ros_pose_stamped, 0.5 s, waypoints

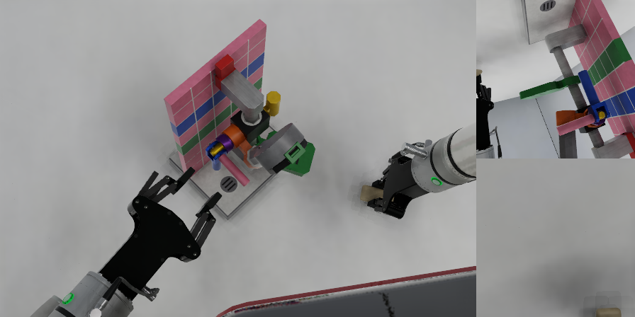R 312 -187 36, 12 23 -97, -90 43 0, 23. L 291 70 238, 70 -69 -19, 71 62 33, 32. Camera 100 55 831, 35 -6 -93, -16 -99 0
right_pose: {position: {x: 0.3119, y: -0.1873, z: 0.0355}, orientation: {x: -0.528, y: 0.840, z: 0.066, w: 0.110}}
right_gripper: {position: 0.0230}
left_pose: {position: {x: 0.2913, y: 0.0704, z: 0.2383}, orientation: {x: 0.411, y: 0.654, z: -0.139, w: 0.619}}
left_gripper: {position: 0.0323}

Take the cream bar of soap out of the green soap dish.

right_pose: {position: {x: 0.3117, y: -0.1875, z: 0.0266}, orientation: {x: -0.527, y: 0.840, z: 0.068, w: 0.110}}
right_gripper: {position: 0.0000}
left_gripper: {position: 0.0332}
